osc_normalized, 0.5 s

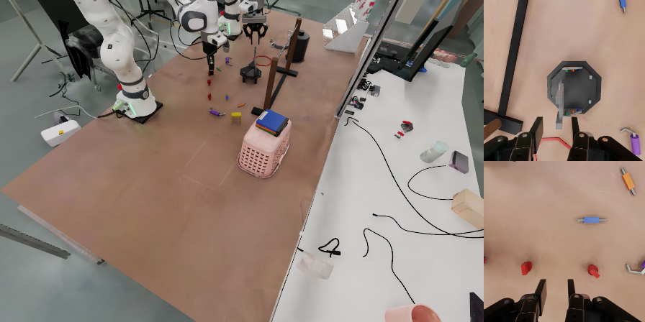R 242 -193 146, -1 0 -100, 59 -81 0, 29. L 391 56 243, 9 4 -99, -93 -34 -10, 36. Camera 861 -1149 871, -22 54 -81, 89 44 6

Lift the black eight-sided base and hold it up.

[-0.182, 0.155, -0.181, -0.001, -0.003, 0.075, 0.32, 0.007, -0.010, -0.005, -0.003, -0.003, 0.002, 0.19]
